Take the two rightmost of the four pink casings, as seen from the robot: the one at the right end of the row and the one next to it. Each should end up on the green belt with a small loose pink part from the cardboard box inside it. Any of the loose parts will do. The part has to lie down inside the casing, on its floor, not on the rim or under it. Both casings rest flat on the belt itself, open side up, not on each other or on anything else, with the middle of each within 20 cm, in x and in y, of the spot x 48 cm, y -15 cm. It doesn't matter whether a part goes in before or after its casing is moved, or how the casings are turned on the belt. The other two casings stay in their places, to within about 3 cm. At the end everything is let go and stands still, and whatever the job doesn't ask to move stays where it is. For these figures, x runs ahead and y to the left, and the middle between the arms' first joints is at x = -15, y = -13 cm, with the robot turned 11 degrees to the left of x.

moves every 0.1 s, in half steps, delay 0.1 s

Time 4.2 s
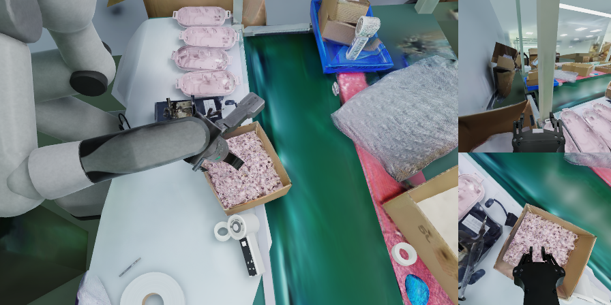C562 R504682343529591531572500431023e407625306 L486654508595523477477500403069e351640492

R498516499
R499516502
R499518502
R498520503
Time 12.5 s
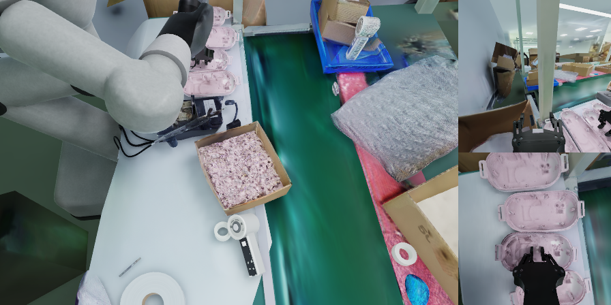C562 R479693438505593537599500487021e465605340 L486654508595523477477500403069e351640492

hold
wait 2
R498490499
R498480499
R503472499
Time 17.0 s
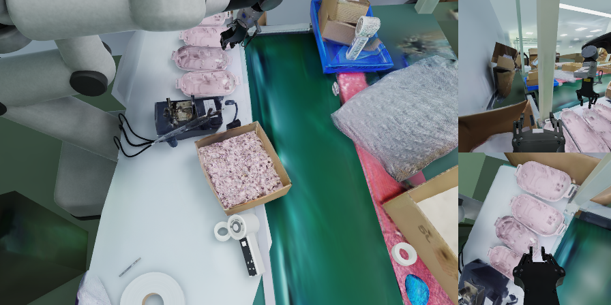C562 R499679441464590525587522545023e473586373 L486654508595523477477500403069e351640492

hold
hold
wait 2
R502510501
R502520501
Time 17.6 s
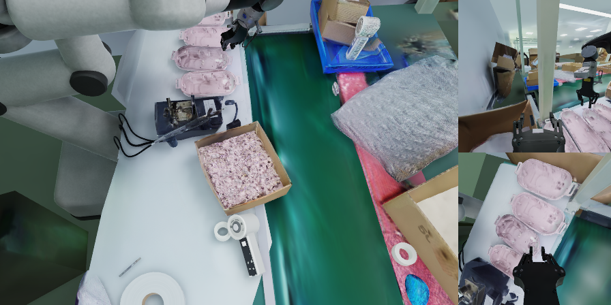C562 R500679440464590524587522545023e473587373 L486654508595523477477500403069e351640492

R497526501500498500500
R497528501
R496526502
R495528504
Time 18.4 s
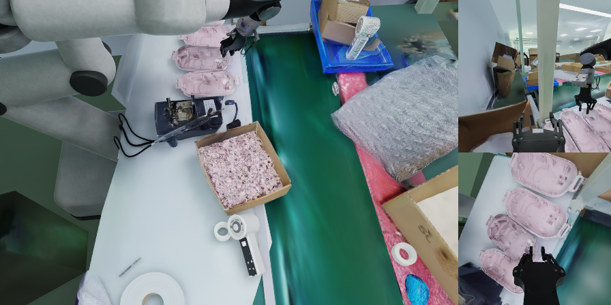C562 R499688442464590524586522545023e472592376 L486654508595523477477500403069e351640492

R491522503
R492516502
R497508501500498500476
R498506499500498500476
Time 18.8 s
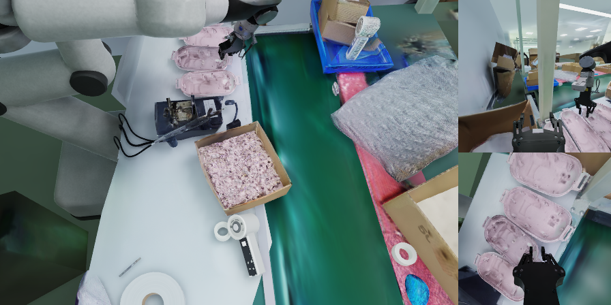C562 R497691442464590524586522545019e472594377 L486654508595523477477500403069e351640492

R498504499500498500485
R499504497500500500493
R499506497498500499493
R501506498498500499493
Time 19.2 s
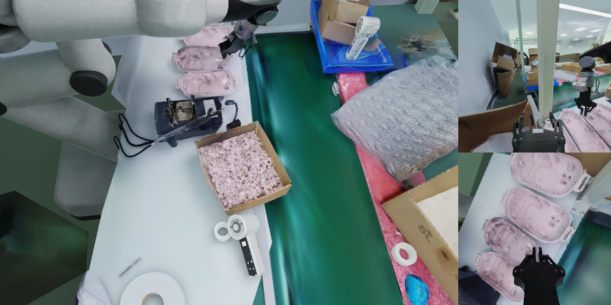C562 R497691443464590524586522546008e472594377 L486654508595523477477500403069e351640492

R495496497
R490488493
R493480493
R501474496
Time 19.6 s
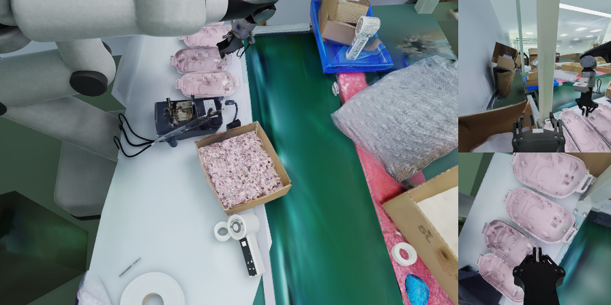C562 R496690442464590523586523546006e472592376 L486654508595523477477500403069e351640492

R502470501
R502470501
R502470501
R502470501
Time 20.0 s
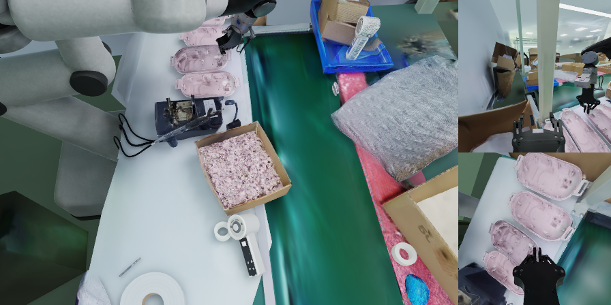C562 R496685442464591523586522546005e473589374 L486654508595523477477500403069e351640492

R502470501
R502470501
R500470500
R502470501
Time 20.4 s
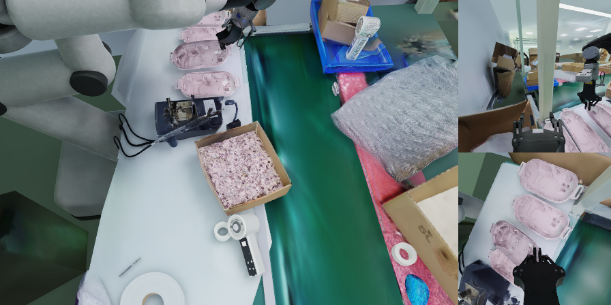C562 R496680442464591523586522546005e473585373 L486654508595523477477500403069e351640492

R502470501
R502470501
R500480500
R500490500
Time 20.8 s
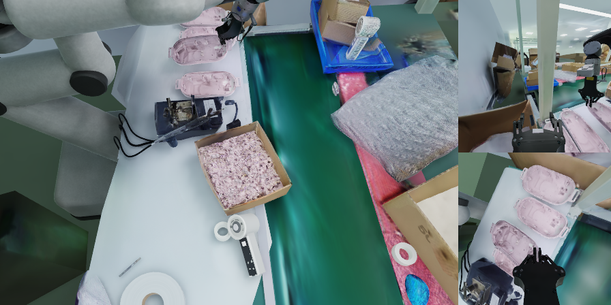C562 R496675442464591523586522546005e473582371 L486654508595523477477500403069e351640492

hold
hold
hold
hold
hold
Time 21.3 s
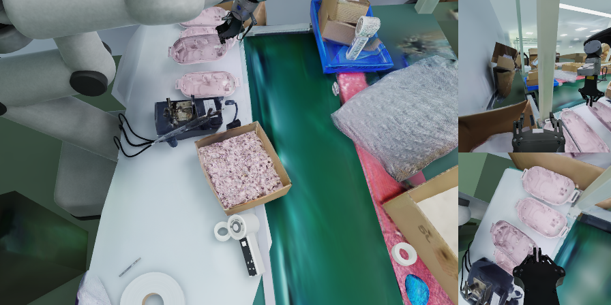C562 R496674442464591523586522546005e473582371 L486654508595523477477500403069e351640492

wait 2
R507498504503508502496e501504496
R528492511509528501496e501506479
R562486512513556502496e501508455
R586480496516576505496e499510435
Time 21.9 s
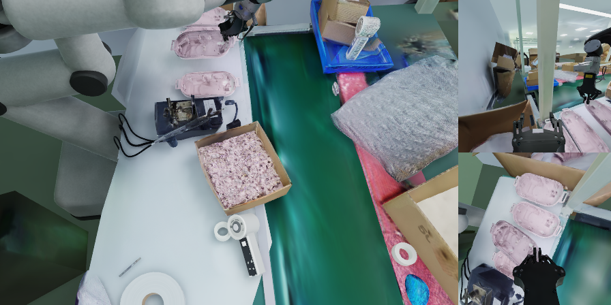C562 R500673444468589532592521534005e473582368 L486654508595523477477500403069e351640492

R600478468512586508496e495512423
R601482437506588513496e492512418
R586488415501582517496e488512420
R562496405495568518496e485512428
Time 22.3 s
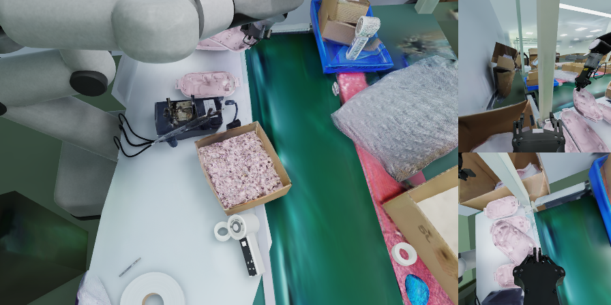C562 R520668436488585551593527476004e472584354 L486654508595523477477500403069e351640492

R539498415496550517496e485510442
R519500445498530511496e488506463
R505502477499512504496e495502485
R498502496
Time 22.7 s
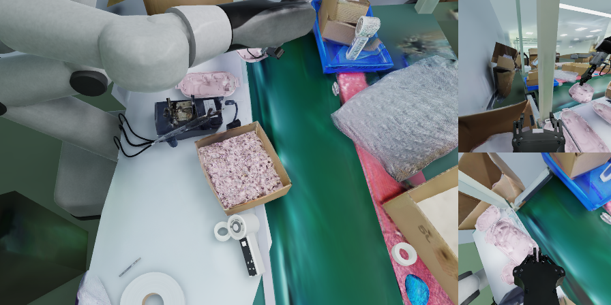C562 R527667422497586552578534448004e470585344 L486654508595523477477500403069e351640492

hold
hold
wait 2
R505508503500504500496e502506504
R520522510501512498496e502520511
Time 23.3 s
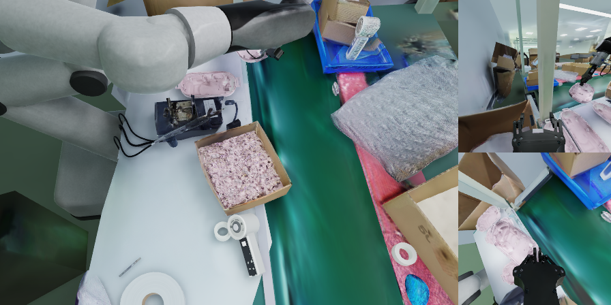C562 R527668422497585552578535448004e470586343 L486654508595523477477500403069e351640492

R535542520504522501496e504542519
R541562525506532502496e504558527
R540580519504538505496e500568529
R529590510502540508496e496572528
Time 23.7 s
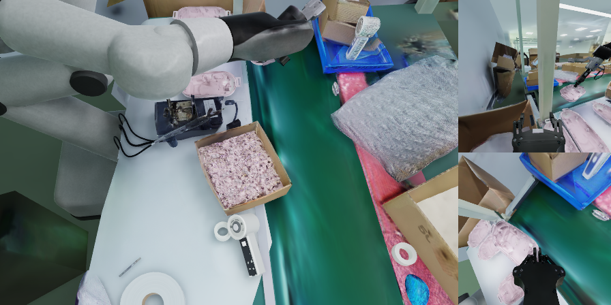C562 R536676425508584553567535435004e470594347 L486654508595523477477500403069e351640492

R519592503501540510496e492568526
R508580495500532512496e490556522
R499554497501520510496e495536516
R496524502501508506496e497516508
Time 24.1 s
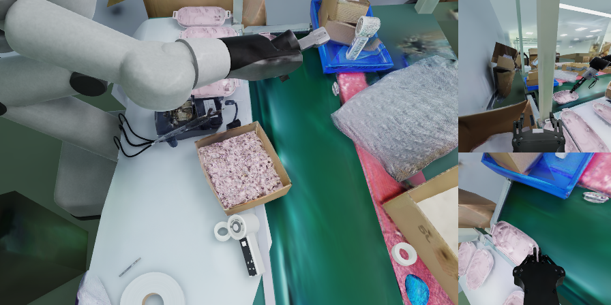C562 R540692424516585550546539420004e469605351 L486654508595523477477500403069e351640492

R498506503
hold
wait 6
R500508500
R500516500
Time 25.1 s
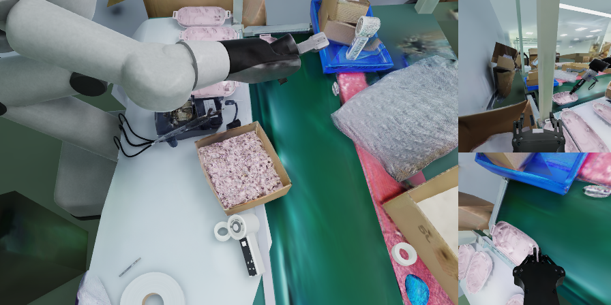C562 R540694424515585550544540419004e468607352 L486654508595523477477500403069e351640492

R500522500
R498522499
R498518499
R500516500
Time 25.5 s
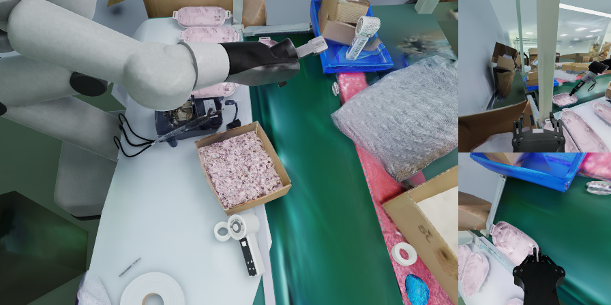C562 R540698424515585550544540419004e468608354 L486654508595523477477500403069e351640492

R500510500498500499521
R498506499498500499521
R498504499500500500517
R502502497
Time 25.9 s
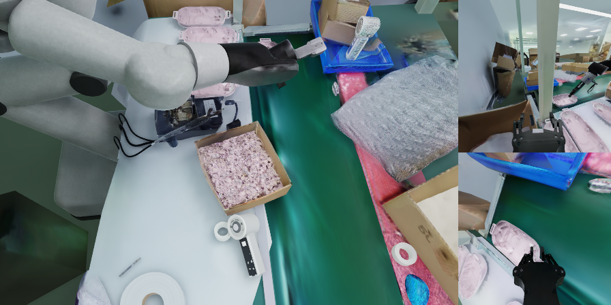C562 R540699425515585550544540419021e468609355 L486654508595523477477500403069e351640492

R503502495
hold
hold
R499490494
R498482489
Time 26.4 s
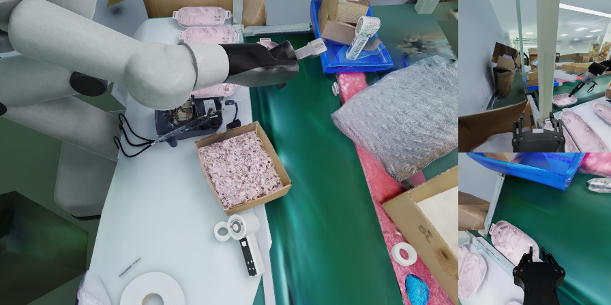C562 R540699424515585550544539419023e468609354 L486654508595523477477500403069e351640492

R500474486
R500472486
R499472487
R500472488
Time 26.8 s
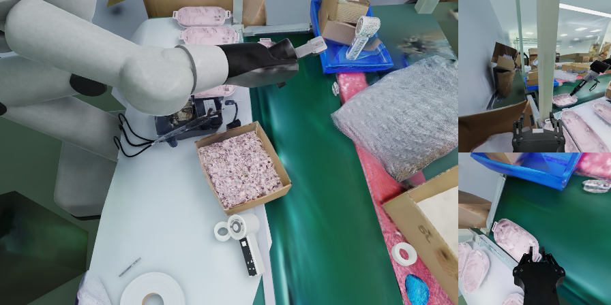C562 R539695422515585550544539419023e468607350 L486654508595523477477500403069e351640492

R502470494
R502470497
R503480499
R503490499
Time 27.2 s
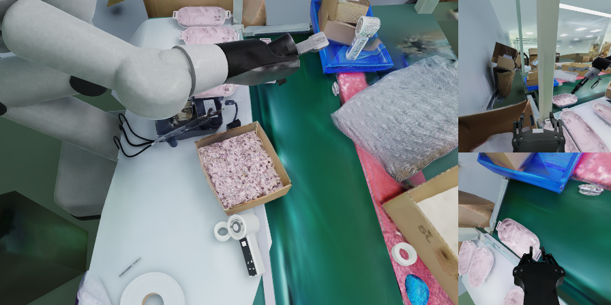C562 R539691421515585550544539419023e468605347 L486654508595523477477500403069e351640492

R501496498
R501496498
R501496498
R500496500
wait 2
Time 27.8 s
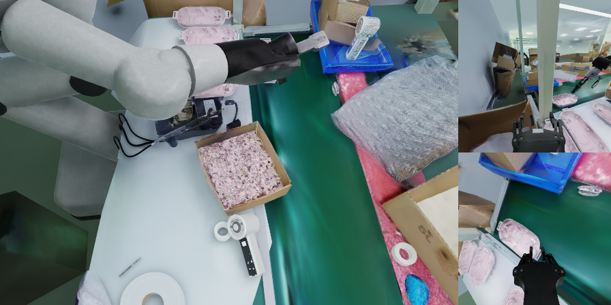C562 R539690421515585550544539419023e468604346 L486654508595523477477500403069e351640492

hold
R496496499498496499500e499496497
R480490494498484499500e500486488
R457482486497470498500e498476475
R436480470493460500500e495466463
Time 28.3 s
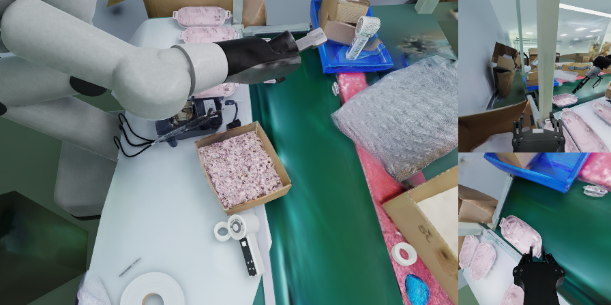C562 R535688421512585551551539423023e468602344 L486654508595523477477500403069e351640492

R416480460492456505500e492460457
R405482445489456510500e489458455
R400484437488458511500e486460455
R409486438488466511500e486464460
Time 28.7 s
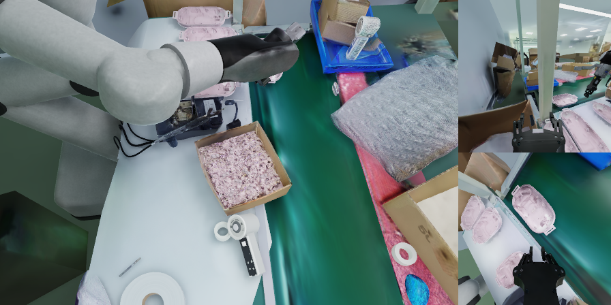C562 R517685412492588546571538440023e466595337 L486654508595523477477500403069e351640492

R425490446489474510500e486472467
R452492464493484507500e492482480
R482496484498494503500e495492492
R497500493
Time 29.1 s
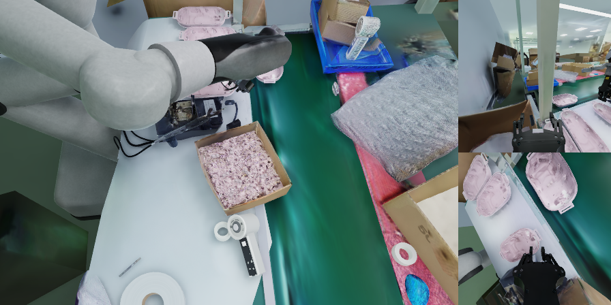C562 R504682404479590539577539450023e464590331 L486654508595523477477500403069e351640492

hold
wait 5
R498508499
R498516496
R495524497499502502500
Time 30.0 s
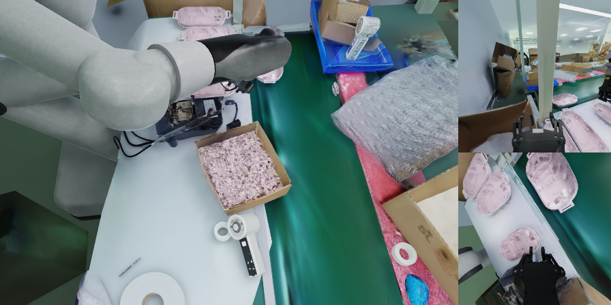C562 R504683403479590539577539450023e464590331 L486654508595523477477500403069e351640492

R496524499
R493522507
R493522510e505498510
R492522512e507496512
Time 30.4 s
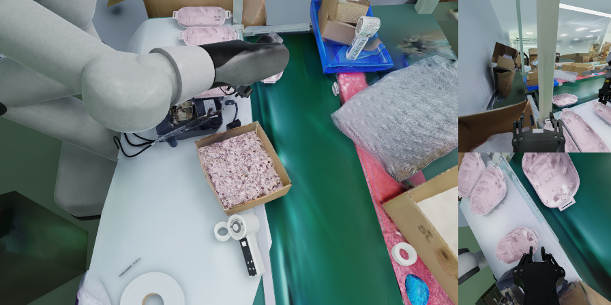C562 R503688403479590539577539449023e464592331 L486654508595523477477500403069e351640492

R496520507
R498510506
R496510507
R496512507
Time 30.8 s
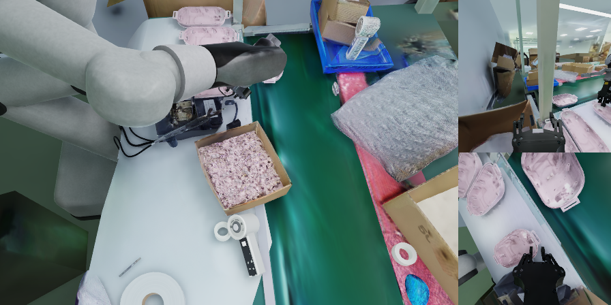C562 R503690404479590538577539449023e465592333 L486654508595523477477500403069e351640492

R496508507500502500477
R498504503500502500477
R496500502502500501485
R498502499500500500494
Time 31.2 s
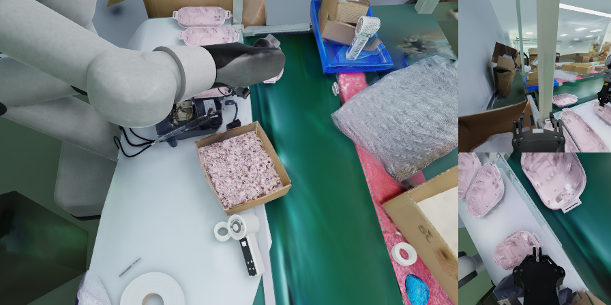C562 R502691405480590539577539449007e465593333 L486654508595523477477500403069e351640492

R498504499500500500494e502494504
R498504499500500500494e504494505
R501492498
R500482500
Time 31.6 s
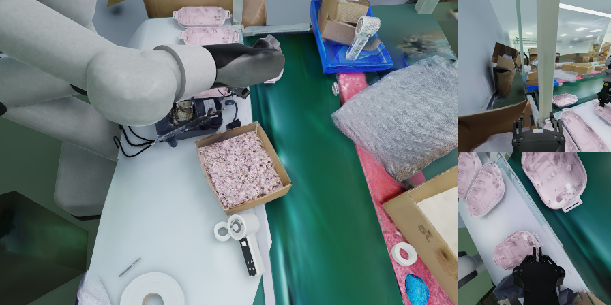C562 R502691405480590539577540449006e465592333 L486654508595523477477500403069e351640492

R500474500
R502470501
R503470502
R502470504
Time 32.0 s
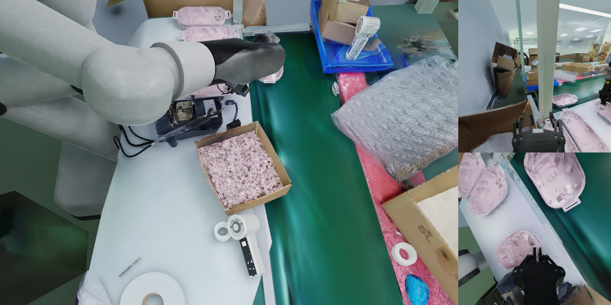C562 R502687404480590538577539449006e465590332 L486654508595523477477500403069e351640492

R502480504e503478502
R502488504e504482505
R502496501
R499496504
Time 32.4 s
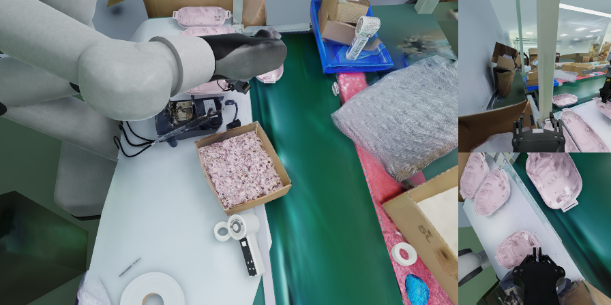C562 R502685404480590538577539449006e465587332 L486654508595523477477500403069e351640492

R499496504
R499496504
R499498504
hold
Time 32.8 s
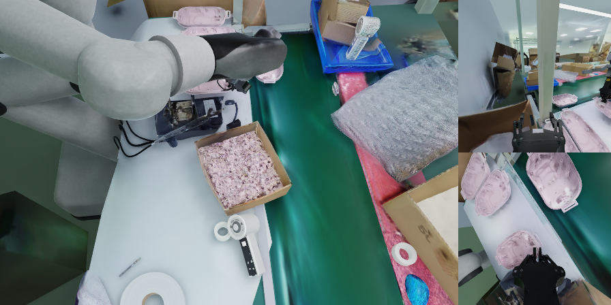C562 R502684405480590539577539449006e465587332 L486654508595523477477500403069e351640492

hold
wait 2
R511498502499502497495e501502503
R541494510502512494495e502510504
R582486518506524487495e503522507
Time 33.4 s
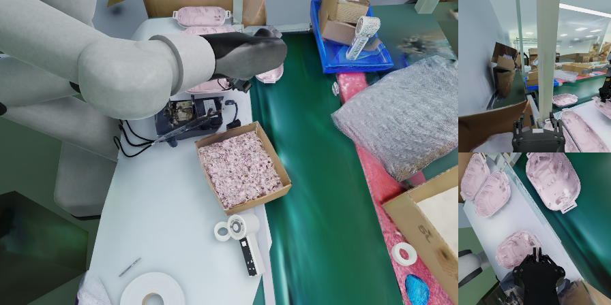C562 R504684405482590539576538448006e465588332 L486654508595523477477500403069e351640492

R613482517508534484495e500534507
R634478504509546482495e500542507
R644480484510556485495e497548508
R641486456509562489495e495554508
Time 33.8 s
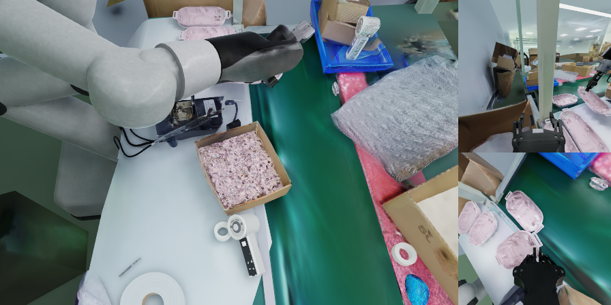C562 R529679407506589546564532430006e465594334 L486654508595523477477500403069e351640492

R628500428509566497495e492556509
R602518402508570505495e490558508
R571540384508570513495e486556507
R537556381507564519495e484552506
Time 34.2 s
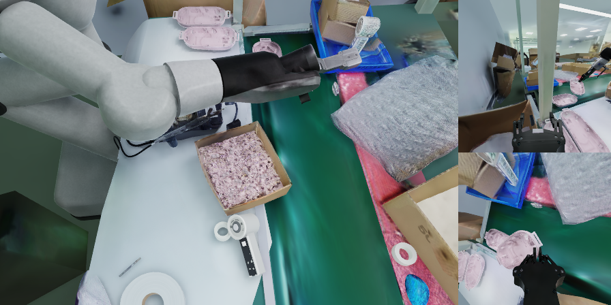C562 R554679391529586542525535410006e464604336 L486654508595523477477500403069e351640492

R510568387506556523495e486546507
R489566407506546523495e487538506
R481558428504534519495e488530504
R484538459504520512495e492520502
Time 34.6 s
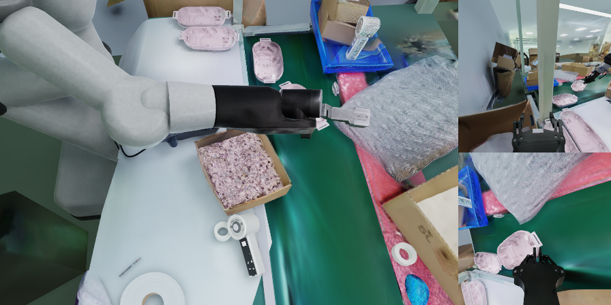C562 R557690369531589533486539409006e461612336 L486654508595523477477500403069e351640492

R490518486504508505495e497508501
R496506499
R498504496
R499502494
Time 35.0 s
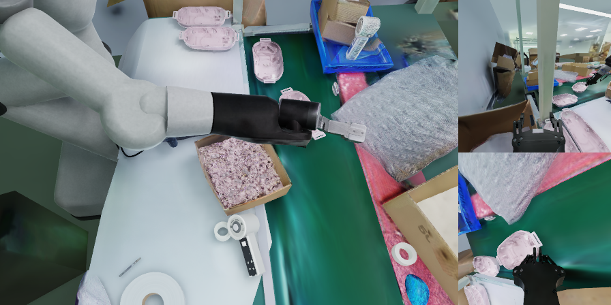C562 R556694366530590533479540411006e460614337 L486654508595523477477500403069e351640492

R499502494
R499502494
R498502496
hold
hold
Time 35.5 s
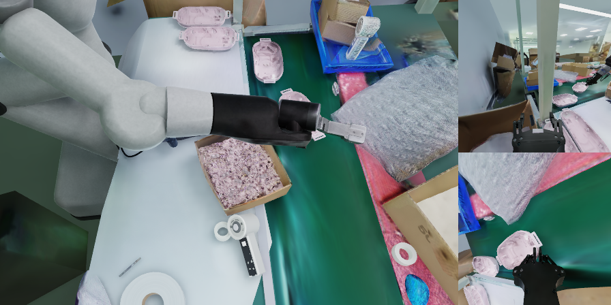C562 R555694366529590533479539411006e460614336 L486654508595523477477500403069e351640492

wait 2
R500508500
R500516500
R499522502
R499522504
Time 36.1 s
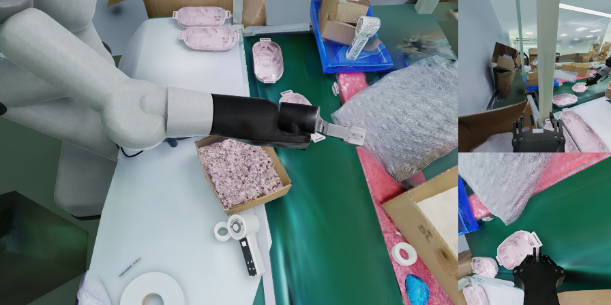C562 R556696365530590533478540411006e460614337 L486654508595523477477500403069e351640492

R499520502
R497516501
R497512501497498501519
R497508501497498501519
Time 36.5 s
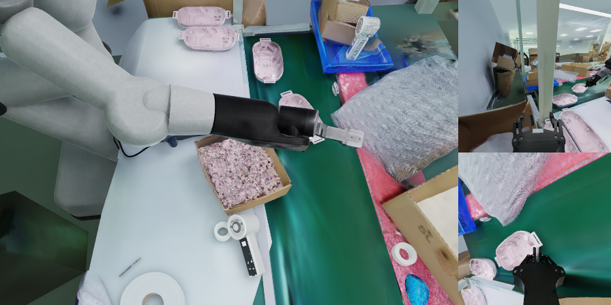C562 R556698365530589533479540411007e461615339 L486654508595523477477500403069e351640492

R499504502499500502515
hold
hold
hold
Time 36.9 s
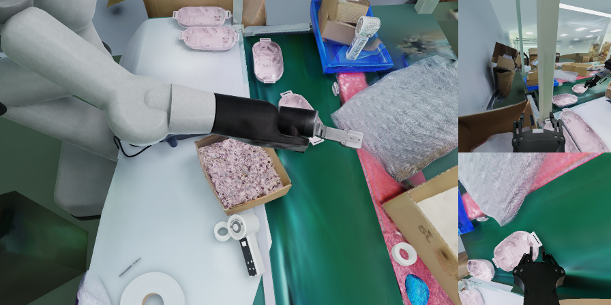C562 R556699365530590533478540411023e461615340 L486654508595523477477500403069e351640492

hold
R496490499
R493480493
R492478487
R493480486
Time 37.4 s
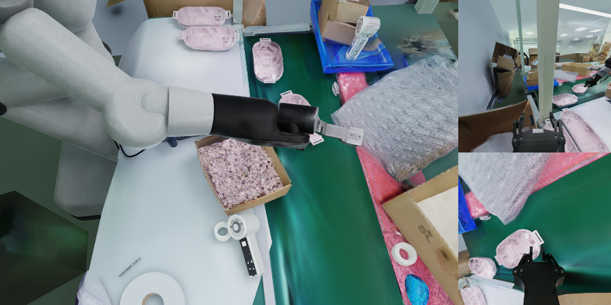C562 R555696365529590533479539411023e460614337 L486654508595523477477500403069e351640492

R492478490e493484471
R492476490e494480472
R498474484
R503474492
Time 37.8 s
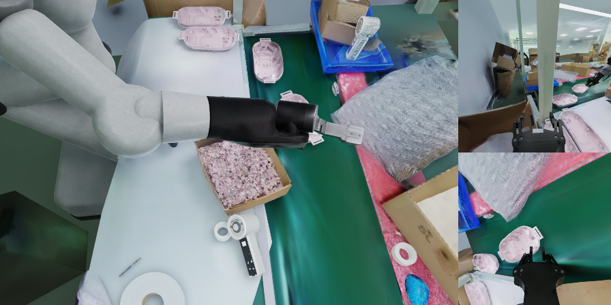C562 R553692364529590533479539411023e459612332 L486654508595523477477500403069e351640492

R502484497
R502492497
R501498496
hold
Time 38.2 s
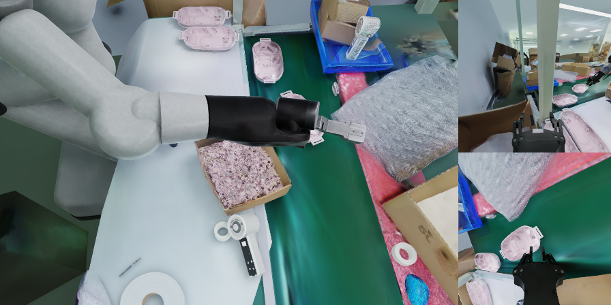C562 R553690363529590533479539411023e458611330 L486654508595523477477500403069e351640492

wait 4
R502492497497498498500e501494496
R508472491491490492500e500482486
R515448481483484486500e498464475
R515430469474478481500e494448462
R506422461469472478500e487434451
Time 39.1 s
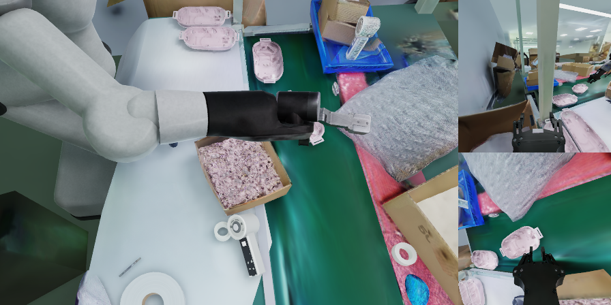C562 R555683361532590528489533406023e457606327 L486654508595523477477500403069e351640492

R488426456467468481500e477428444
R465440451467468485500e465426441
R444460451470468488500e454428439
R421480453474470492500e444434439
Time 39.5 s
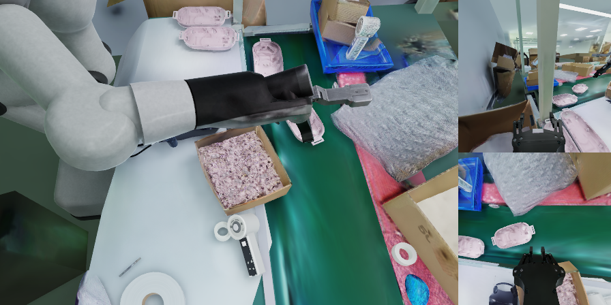C562 R550670353539591516514511402023e452593316 L486654508595523477477500403069e351640492

R402498460480474501500e438446445
R394510472488476504500e438458452
R396516484494480506500e438468459
R403518494498486506500e447478468
